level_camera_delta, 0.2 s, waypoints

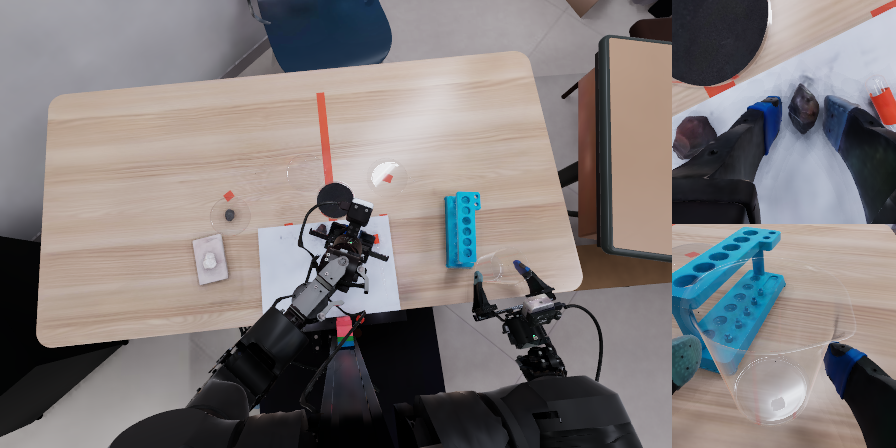R 337 701 37, -25 17 95, 97 1 25, 81. L 39 734 124, 17 87 47, 94 0 -34, 26. Camera 752, 0 98 19, 100 0 0

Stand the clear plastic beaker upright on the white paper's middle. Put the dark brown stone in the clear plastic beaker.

R500500500501501500487 L502500500500500499486
